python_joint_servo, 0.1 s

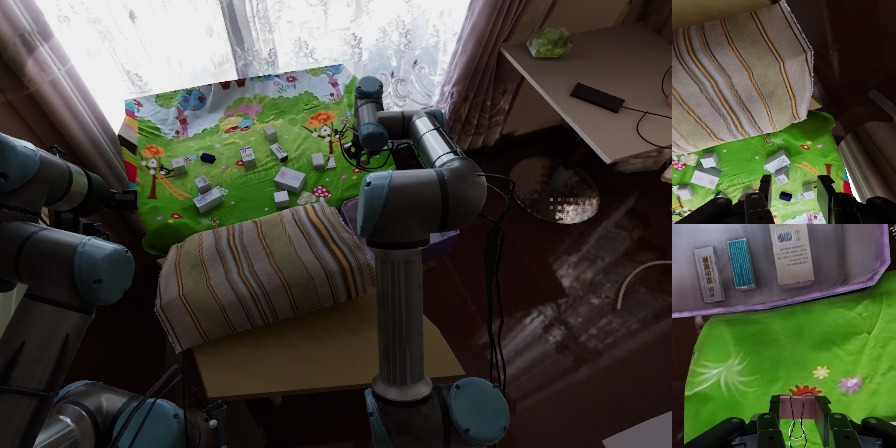R joints 90 -43 66 -117 -90 -7, 796 -173 188, 9 1 -100, -12 99 0, 31. L joints 72 -125 112 -102 -82 -15, 377 360 542, 45 0 -89, 2 100 1, 41. Camera -129 -37 1179, 57 -3 -82, -6 -100 -1
right.servo_j([1.564, -0.752, 1.143, -2.048, -1.564, -0.124])
right.gripper.move(0.031)
left.servo_j([1.249, -2.185, 1.958, -1.788, -1.428, -0.261])
left.gripper.move(0.041)

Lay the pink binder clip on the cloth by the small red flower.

right.servo_j([1.544, -0.719, 1.179, -2.110, -1.563, -0.144])
right.gripper.move(0.000)
left.gripper.move(0.040)
